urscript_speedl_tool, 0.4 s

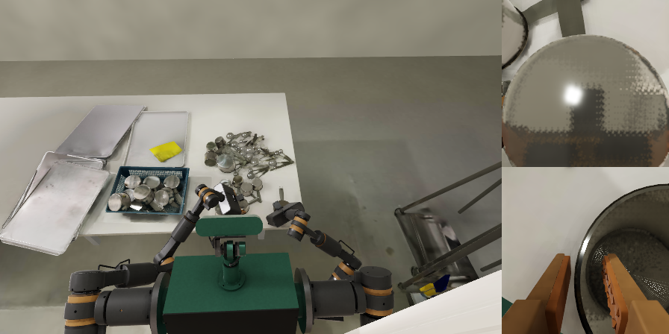R 134 1219 598, -27 85 45, 85 -1 52, 17. L -26 1236 646, 54 82 20, 34 0 -94, 66. Camera 1265, 1 82 57, 100 -2 0

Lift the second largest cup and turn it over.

speedl(in_tool([0.014, 0.001, -0.023, 0.00, 0.00, 0.00]), a=5) # right
rq_move(172) # right
speedl(in_tool([0.013, 0.001, -0.018, 0.00, -0.01, 0.00]), a=5) # left
rq_move(51) # left
